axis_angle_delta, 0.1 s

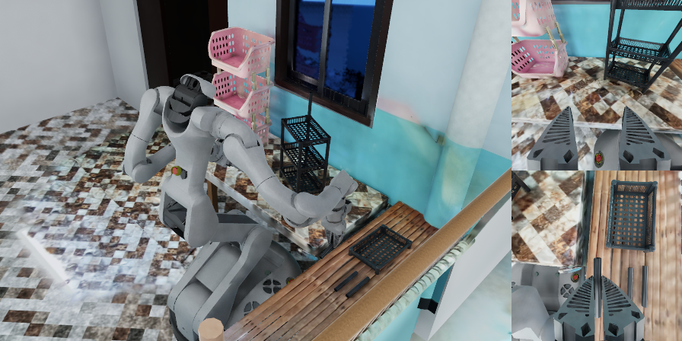R 211 -403 119, 17 5 -98, 3 -100 -5, 16. L 256 251 189, 71 0 -70, 0 -100 0, 119. Base. Camera -1031 -1166 1469, 59 58 -56, 70 -71 0

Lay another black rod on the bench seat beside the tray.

right position: -1.9 -4.4 -3.4; rotation: -0.21 0.94 -0.26 8.1; gripper: 0.0
left position: 0.0 0.0 0.0
base: 0.0 0.0 0.0
